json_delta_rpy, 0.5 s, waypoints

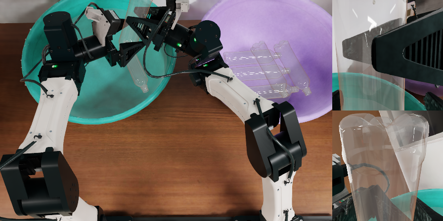R 489 115 354, 37 89 25, 88 -26 -38, 49. L 470 127 309, 51 -84 -19, -85 -53 2, 77. Camera 19 34 900, 37 1 -93, -1 -100 -2

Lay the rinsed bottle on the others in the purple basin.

{"right": {"position": {"x": 8.8, "y": -36.8, "z": -0.3}, "rotation": {"roll": -6.4, "pitch": 2.0, "yaw": -1.9}, "grip": 0.07}, "left": {"position": {"x": -14.0, "y": 30.8, "z": 4.0}, "rotation": {"roll": 0.7, "pitch": 0.0, "yaw": 2.1}, "grip": 0.84}}
